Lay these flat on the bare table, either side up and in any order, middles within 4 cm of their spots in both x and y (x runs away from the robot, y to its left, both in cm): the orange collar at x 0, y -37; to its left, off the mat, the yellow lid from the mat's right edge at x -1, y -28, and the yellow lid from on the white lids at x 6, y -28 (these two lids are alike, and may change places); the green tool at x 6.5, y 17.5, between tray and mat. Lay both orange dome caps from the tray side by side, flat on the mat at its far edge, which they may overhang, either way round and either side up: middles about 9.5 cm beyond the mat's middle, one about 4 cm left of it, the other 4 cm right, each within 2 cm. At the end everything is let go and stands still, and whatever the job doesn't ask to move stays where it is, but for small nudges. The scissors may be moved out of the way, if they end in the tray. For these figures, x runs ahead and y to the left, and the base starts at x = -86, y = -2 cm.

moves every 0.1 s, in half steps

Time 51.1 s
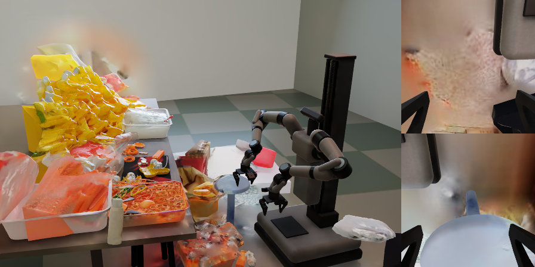C520 R563777784499600501405500470089e596689852 L592777701500600503595499531089e660690663

R496478499500490500500 L497476497500510500500 B500500498
R491456501500482500500 L493454496500520500500
R484426503501470503500 L487424487497530501500
R482410504501464503500 L484410484497536503500e533424520
R477400500501462504500e545426505 L483402482497538503500e538424524
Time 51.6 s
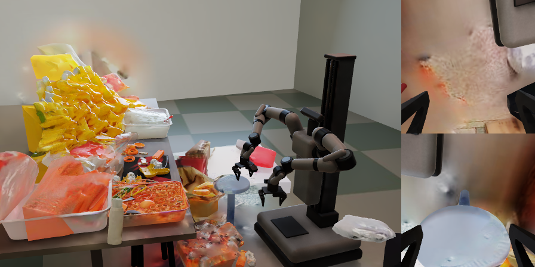C520 R561763782500600500415500448089e601680854 L590762700500600503600499508089e665680665

R477404505501464504500e544432500 L486402480497538501500
R479404506501464503500 L487404481497538501500
R478402503501462503500 L489406482497536501500
R480406504502464501500 L489406482498536499500
R484410503502464501500 L489406483498538499500
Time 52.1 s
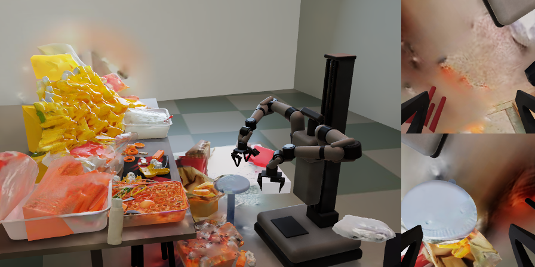C520 R557738781499600500438499421089e609669854 L586738697500600502596500473089e672669668

R484410503502464501500 L487406483497538501500e507470517
R482408502500462500500 L488408485498536499500e501472515
R482410502500464500500e502478488 L485404489497538501500
R483412501500464500500e495480484 L485404495499542502500
R486408493502460501500 L486408491500540500500
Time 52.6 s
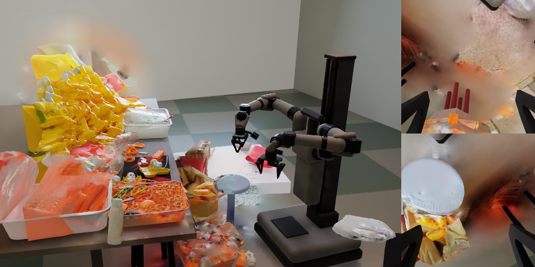C520 R553715781499600500468500405089e610663851 L583714692500600501582501443089e670663672

R484406492500460500500 L487410489498538499500
R486412493500462500500 L486408493500540500500
R485416495500462500500 L483402494499542502500
R486402493501464503500 L483388494494540504500e448384639
R486378485501464509500 L478364501490538509500e426382690
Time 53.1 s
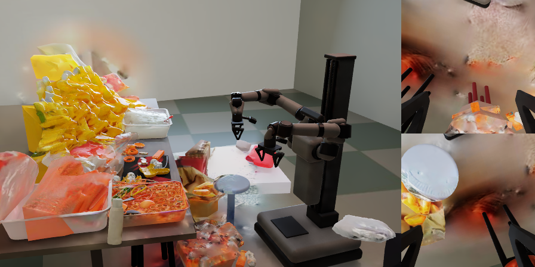C520 R549695781504600498499498400089e610651836 L581696689503600506562503421089e662650685

R491364482502472511500e556388312 L483364507487528513500e426392686
R492398487504482514500e533410372 L485380501486520510500e438408637
R488376492503484522500e530412398 L484358497478516520500e464410606
R495400484501488511500 L485388506485514514500
R500458494504496499500 L492446510497508497500
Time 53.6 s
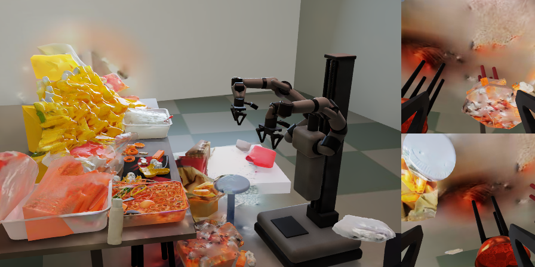C520 R548675779496600497513498401089e617632812 L578674691496600500551502414089e652632708

R500452500504494493500 L501450498499504497500
R500454506502496494500e489444507 L504452493500506494500
R497422503499496504500 L503420499496506507500
R497446508501498496500 L501438498498506499500
R499470510 L504460495502504494500
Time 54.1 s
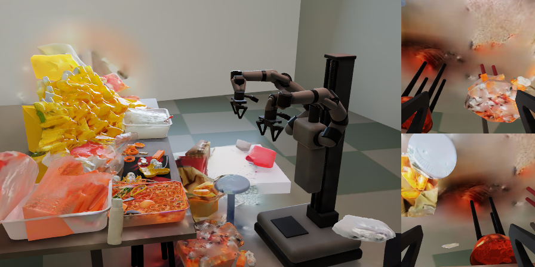C520 R549664778498600498517499402089e616620811 L578664690497600499547501412089e651620707

R499444510502496501500 L503440497500504500500
R499448502501494498500 L504450495502506494500
R501418498496494505500 L503420497496506505500
R498442512501498496500 L504440495498506499500
R499466510502500494500 L504462493501504492500
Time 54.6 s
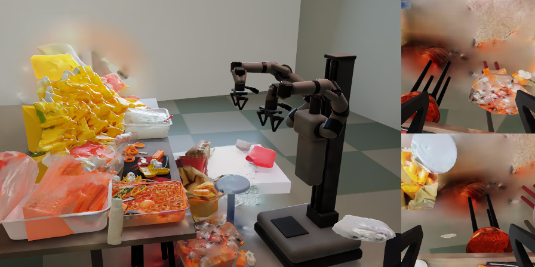C520 R549651778496600498522499402089e615608811 L578652691496600500544502410089e652609705

R499450508503496499500 L506444494496506499500
R501452504500494494500 L504448493498506493500
R501422504499496504500 L503418499498506506500
R498446512502498494500 L503440497500506500500
R497468509502498494500 L503462491501506492500
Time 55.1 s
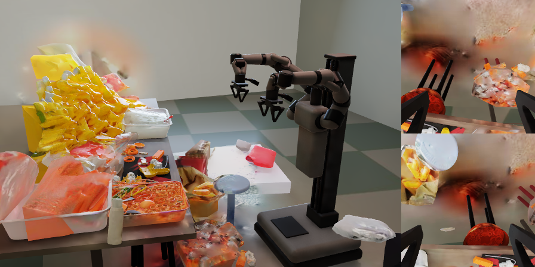C520 R549640778496600499526500403089e614596813 L578640691496600500540502408089e652597703

R500446506501496498500 L504446493499504497500
R500450506500496494500 L504448493500506494500
R501418504498496506500 L503420497496506507500
R499444508500496500500 L504442495496506499500
R499466510503496492500 L502462494503506491500
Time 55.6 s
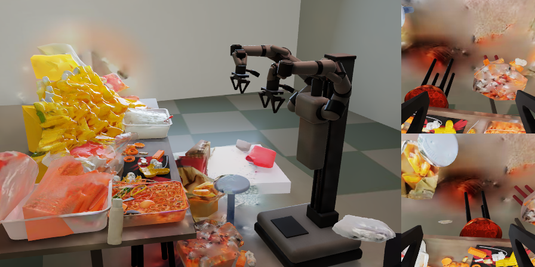C520 R549628777496600497530499405089e613584815 L578629691496600499536501407089e652585701

R498464512505496491500 L503462497502504494500
R498474512504498493500 L505468491501504492500
R498450506501496496500 L504446495499506496500
R501466504 L503460497499506497500
R499480508 L503476492
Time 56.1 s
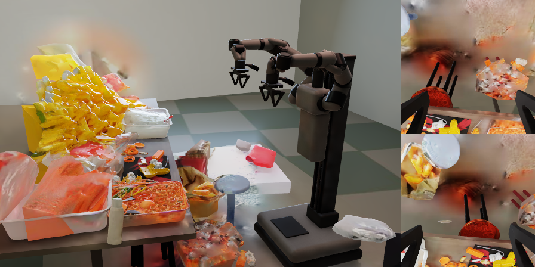C520 R549621778499600499533500406089e611575817 L578621691498600501533501405089e651575698

R499496508 L503494491
R501504504 L504502493
R501504504 L504502495
R501504504 L503502497
R498504506 L504500495
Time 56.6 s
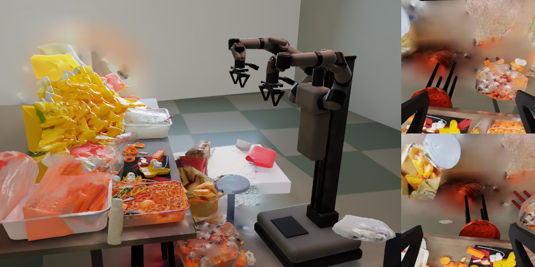C520 R548620778499600500533500406089e610573817 L578621691499600501533501405089e651574697

R499504504 L503500497
R501504504 L503500497
R500502506 L504500495
R501502504 L504500495
R501502504 L503500497
R501502504 L503500497
R499504504 L503500497
R499504504 L503500497
R499502504 L503500497
R499502504
R499502504
R499502504
R499502504
R499502504
R499502504
R499500504
R499502504
R499502504
R499502504 B505500499
R499502504 B510501498
R499502504 B515501498
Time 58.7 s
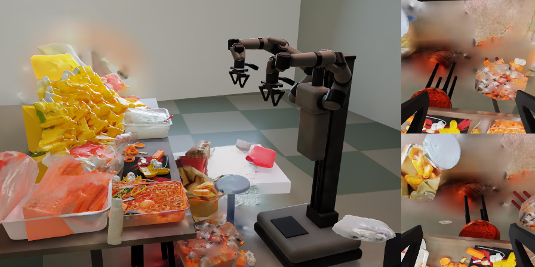C520 R548621778499600499533500406089e609573817 L578621690499600500532500405089e650574697

R499502504 B518501498
R499502504 B519502497
R499502504 B519502497
R499502504 B520502497
B520502497
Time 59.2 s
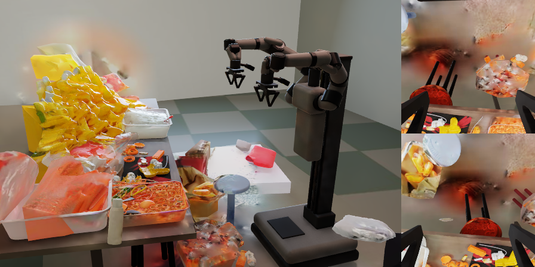C520 R542621777500600500532500405089e604574815 L572621688499600500531500405089e644574695

B520502497
B520502497
B519502497
B519502497
B519502497
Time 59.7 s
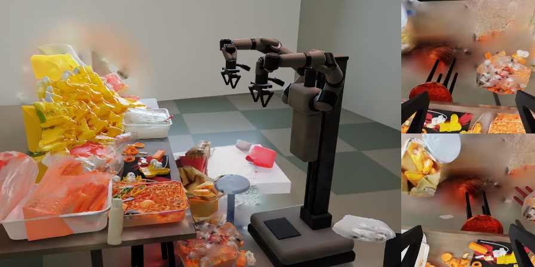C520 R536621776500600499531500405089e598574813 L565621687499600500531500405089e637574693

B519502497
B520501497
B520501498
B520501497
B520502497
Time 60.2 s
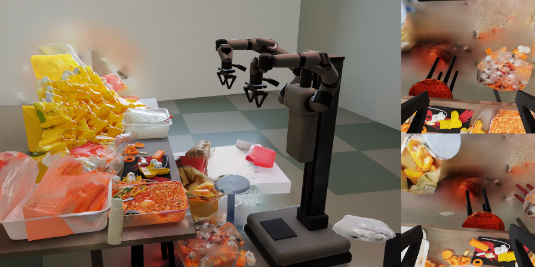C520 R530621774500600499531500405089e593574811 L559621685499600500530500405089e631574691

B519502497
B519502497
B519502497
B519502497
B519502497
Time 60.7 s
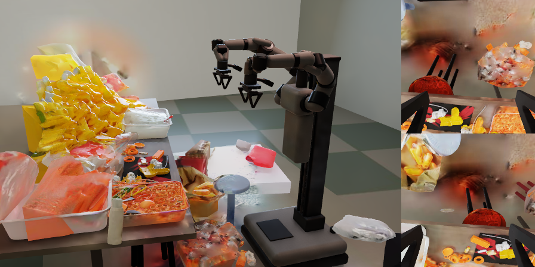C520 R525621773500600499530500405089e587574809 L552621683499600500529500404089e625574688

B519502497
B520502497
B520502497
B520502497
B520502497
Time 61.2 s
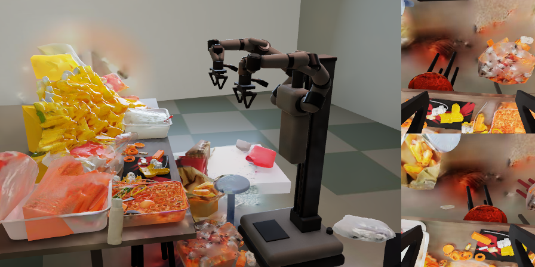C520 R519621772500600499529500404089e582574807 L546621682499600500528500404089e618574686

B519502497
B519502498
B519502498
B519502497
B519502497
